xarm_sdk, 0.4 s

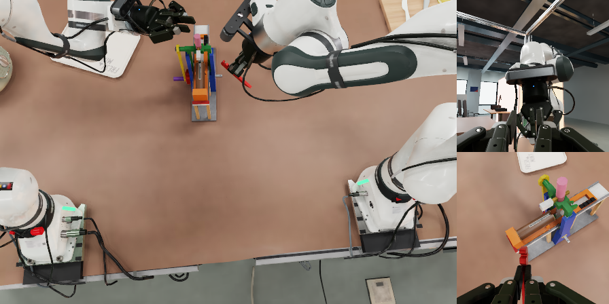R 309 -77 299, 16 45 -88, 83 -55 -12, 8. L 399 33 382, -47 -82 34, -87 50 1, 28. Camera -210 -24 1088, 33 -2 -94, -9 -100 -1
right.set_servo_cartesian([309.4, -76.8, 298.8, -172.0, -27.3, 52.7])
right.set_gripper_position(73)
left.set_servo_cartesian([399.0, 33.0, 382.1, 0.9, -70.4, 59.2])
left.set_gripper_position(267)

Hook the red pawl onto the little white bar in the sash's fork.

right.set_servo_cartesian([330.5, -47.5, 372.8, -173.1, -33.8, 53.9])
right.set_gripper_position(0)
left.set_servo_cartesian([399.0, 32.9, 382.3, 0.9, -70.4, 59.2])
